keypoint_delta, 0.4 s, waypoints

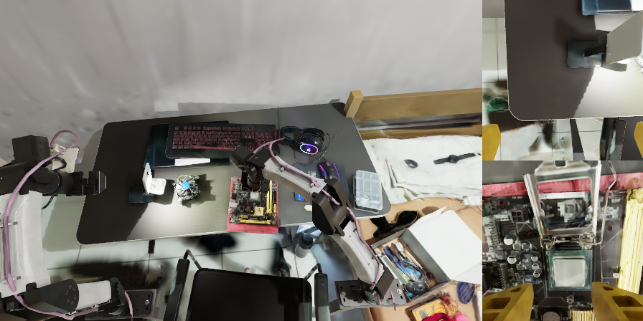R 26 915 487, -4 99 16, 99 5 -9, 42. L -473 665 375, -4 89 45, 100 1 6, 94. Camera 972, -2 83 56, 100 3 0

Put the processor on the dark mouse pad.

R496527499516505490508499490
